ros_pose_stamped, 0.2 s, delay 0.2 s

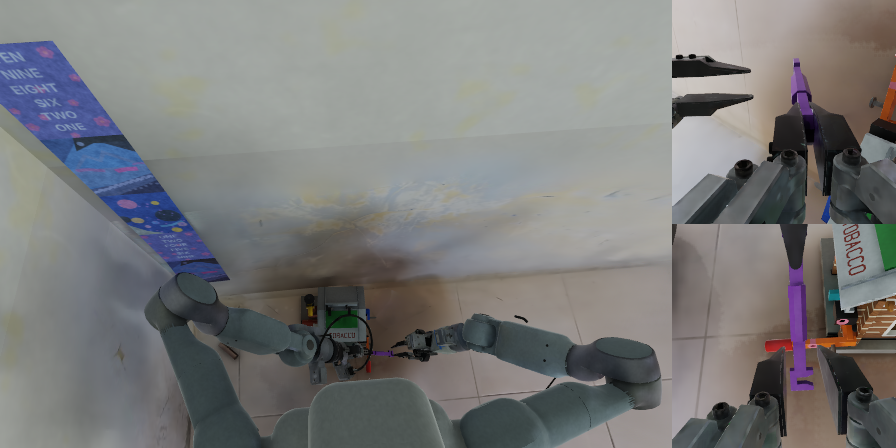R 245 -149 198, 0 71 -71, 100 0 0, 21. L 245 -73 204, 0 -70 -71, 1 71 -70, 6. Camera 64 36 1572, 41 -3 -91, -8 -100 -1
right_pose: {position: {x: 0.2448, y: -0.1490, z: 0.1978}, orientation: {x: -0.653, y: -0.654, z: -0.272, w: 0.270}}
right_gripper: {position: 0.0211}
left_pose: {position: {x: 0.2450, y: -0.0732, z: 0.2037}, orientation: {x: 0.003, y: 0.925, z: -0.380, w: 0.004}}
left_gripper: {position: 0.0059}

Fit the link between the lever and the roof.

right_pose: {position: {x: 0.2081, y: -0.1135, z: 0.1963}, orientation: {x: -0.693, y: -0.589, z: -0.325, w: 0.259}}
right_gripper: {position: 0.0272}
left_pose: {position: {x: 0.2723, y: -0.0728, z: 0.2094}, orientation: {x: -0.023, y: 0.953, z: -0.303, w: -0.024}}
left_gripper: {position: 0.0000}
